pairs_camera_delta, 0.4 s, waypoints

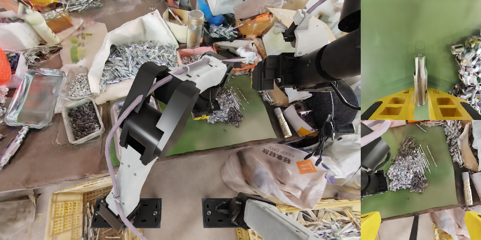R 232 -92 355, 2 -4 100, 100 0 -2, 85. L 77 -14 597, -8 52 85, 98 -10 15, 11. Camera 550, 0 -44 -90

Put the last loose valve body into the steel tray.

R: position x=+14 y=+6 z=+133 rotation rx=-15.1 ry=-2.5 rz=-11.6 grip=-10 | L: position x=-51 y=+4 z=-57 rotation rx=+4.4 ry=+2.6 rz=-1.6 grip=-4
